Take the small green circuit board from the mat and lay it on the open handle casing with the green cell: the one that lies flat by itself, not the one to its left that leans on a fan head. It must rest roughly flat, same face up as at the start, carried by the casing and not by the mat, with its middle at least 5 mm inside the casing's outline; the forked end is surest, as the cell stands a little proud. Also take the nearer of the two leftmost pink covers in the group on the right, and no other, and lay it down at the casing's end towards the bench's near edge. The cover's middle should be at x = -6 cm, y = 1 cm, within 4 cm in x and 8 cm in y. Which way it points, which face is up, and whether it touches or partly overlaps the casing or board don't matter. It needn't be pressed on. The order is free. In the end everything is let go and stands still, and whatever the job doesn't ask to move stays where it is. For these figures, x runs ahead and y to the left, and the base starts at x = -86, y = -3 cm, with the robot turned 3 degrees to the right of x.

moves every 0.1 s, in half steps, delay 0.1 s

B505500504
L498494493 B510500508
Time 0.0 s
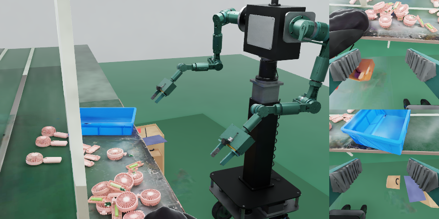C520 R476693816432569473465502594080e591642863 L553691597430567473464500593080e672641640 E500547

L498494493 B515500511
L500496496 B518500514
L499496497 B518501514
B518501515
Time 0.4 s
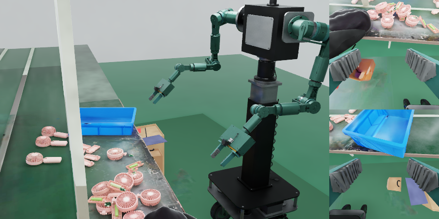C520 R471693810433569472463502593080e586642861 L553691594431567472462500592080e671641639 E500547

B518501515
B519501515
B519501515
B519501515
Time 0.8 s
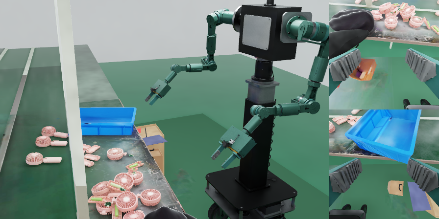C520 R465693804434569470460502592080e578642857 L553691589432567470459500591080e670641638 E500547

B519501515
B518501515
B518501514
B518501514
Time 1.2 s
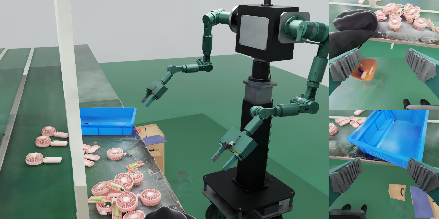C520 R459693797435569468458502591080e571642854 L553691585433567468457500590080e669641637 E500547

B519501515
B519501515
B519501515
B519502515
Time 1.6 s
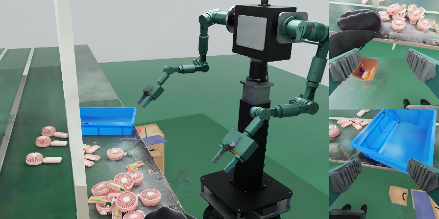C520 R453693789436569466455502589080e563642850 L553691581434567466454500589080e668641636 E500547

B518502515
B518502515
B518501515
B519501514
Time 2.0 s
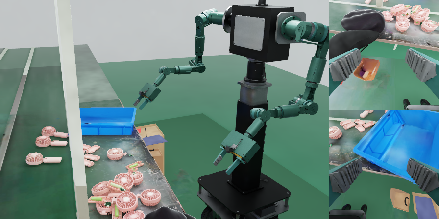C520 R448693782437569464453502588080e556642845 L554691576435567464451500587080e667641635 E500547

B519501514
B519501514
B519501515
B518501515
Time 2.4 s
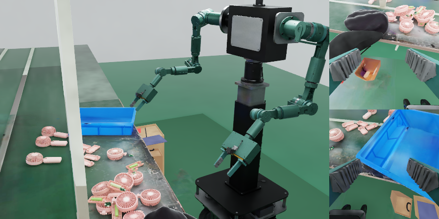C520 R443693775438569462450502587080e549642841 L555691572436567462449500586080e665641634 E500547

B518501515
B518501515
B519501515
B519501515
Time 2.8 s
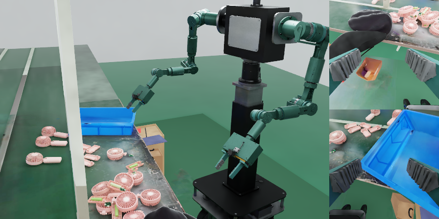C520 R438693767439569461448502585080e542642836 L556691567437567460446500584080e665641633 E500547

B519501515
B519501515
B519501515
B518501514
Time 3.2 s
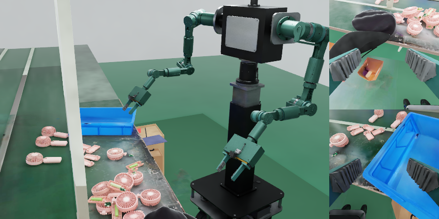C520 R433693759440569459445502584080e536642831 L557691563438567458444500583080e664641632 E500547

B518501514
B518502515
B519502515
B519501515
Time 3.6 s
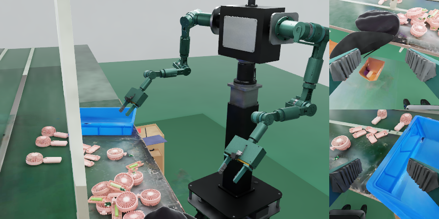C520 R429693751441569457443502582080e529642826 L558691559439567457442500581080e663641630 E500547

B519501515
B519501515
B519501515
B519501515
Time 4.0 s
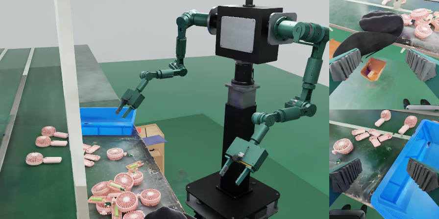C520 R425693743443569455440502580080e522642821 L559691554441567455439500580080e662641629 E500547

B519501515
B518501515
B518501515
B518501514
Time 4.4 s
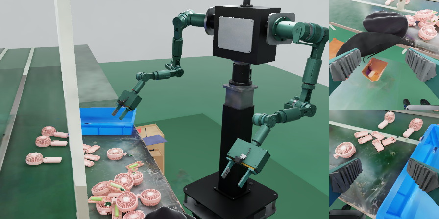C520 R420693734444569454438502579080e516642816 L561691550442567453437500578080e661641628 E500547

B519501514
B519501514
B519501515
B519501515
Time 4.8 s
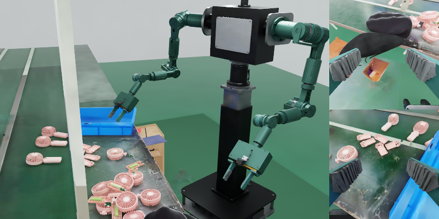C520 R417693726445569452436502577080e510642810 L562691546443567452435500576080e660641626 E500547

B519501515
B519501515
B519501515
B519501515
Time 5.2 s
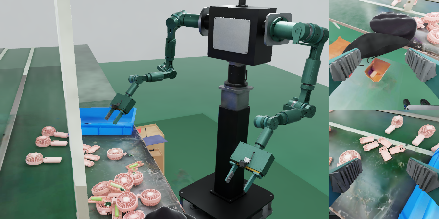C520 R413693718447569451434502575080e504642804 L564691542445567450433500574080e659641625 E500547

B518501515
B518501515
B518501514
B519501514
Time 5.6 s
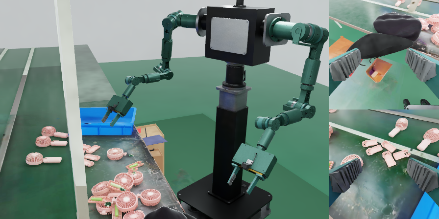C520 R410693709448569449432502573080e498642798 L566691537446567448431500572080e659641624 E500547

B519501515
B519501515
B519501515
B519501515
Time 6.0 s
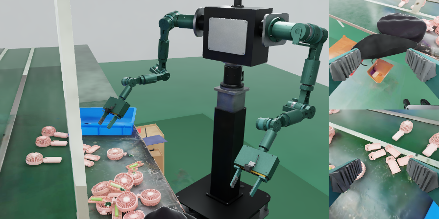C520 R407693700450569448429502571080e492642792 L567691533448567447429500570080e658641622 E500547

B519501515
B519501514
B519501514
B519501515
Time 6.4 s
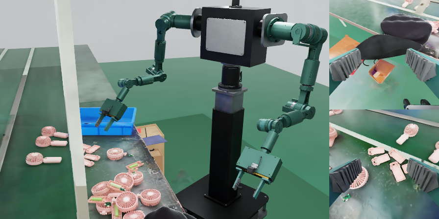C520 R404693692451569446428502569080e487642786 L569691529449567445427500568080e657641621 E500547

B518501515
B518501515
B518501515
B519501515
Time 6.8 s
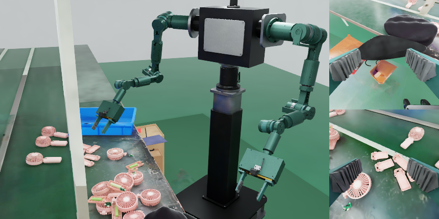C520 R402693683453569445426502567080e482642779 L571691525451567444425500566080e657641619 E500547

B519501515
B519501515
B519501514
B519501514
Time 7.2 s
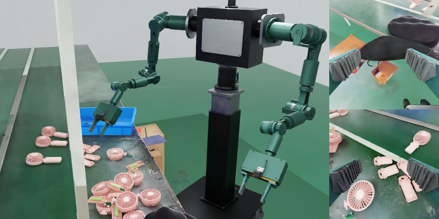C520 R399693674454569443424502564080e477642772 L574691521452567442423500563080e656641618 E500547

B519501514
B519501515
B519501515
B519501515
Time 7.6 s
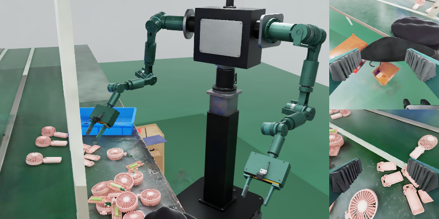C520 R397693665456569442422502562080e472642766 L576691517454567441421500561080e656641616 E500547

B519501515
B519501515
B519501515
B519501515
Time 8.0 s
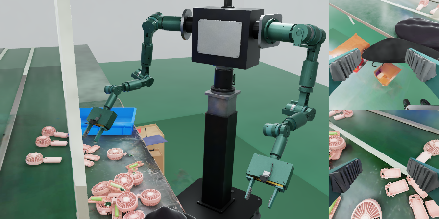C520 R396693656458569441420502560080e467642759 L578691514456567440419500559080e655641614 E500547

B518500515
B518500515
B518501515
B519501514
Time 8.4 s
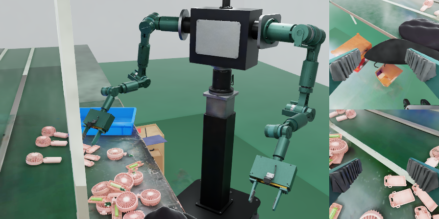C520 R394693647459569440418502558080e463642752 L581691510458567439417500556080e655641613 E500547

B514501510
B509500506
hold
hold
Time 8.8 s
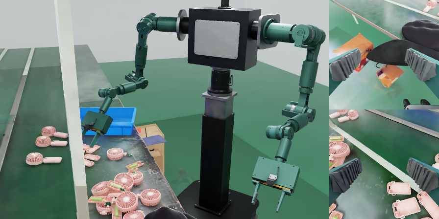C520 R393693641461569439417502556080e460642748 L582691508459567438417500555080e655641612 E500547

hold
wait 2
R500502507506490501500
R499506513509482503500
R499510523516468506500
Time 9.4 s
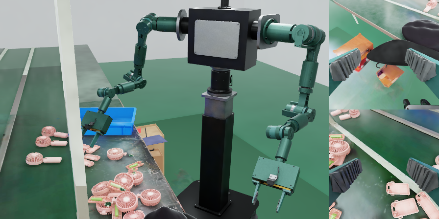C520 R393693642463570439414499550080e453640750 L583691508459567438416500555080e655641612 E500547

R500512532524456507500
R495514539528450510494
R497516541528446510494
R493514543528444510495
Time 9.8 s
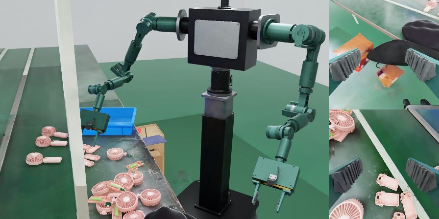C520 R394696650481580443402486513075e433631757 L583691508459567438416500555080e655641612 E500547

R496516544528446510500
R497516541528446510495
R497516538528446510500
R496518537528446510500
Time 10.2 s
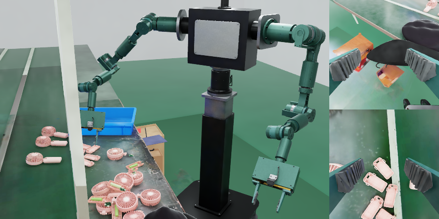C520 R394701659497591458408481467069e415620757 L583691508459567438416500555080e655641612 E500547

R497520538530446509500
R495522535528448510495
R495524532528448510495
R499526527527448508495
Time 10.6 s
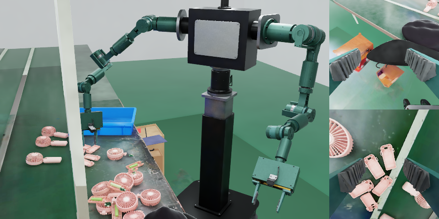C520 R393706668503598480431488428065e408615749 L583691508459567438416500555080e655641612 E500547

R497528521526448509500
R499528513522458507500
R501524504519466506500
R502524499512480504500
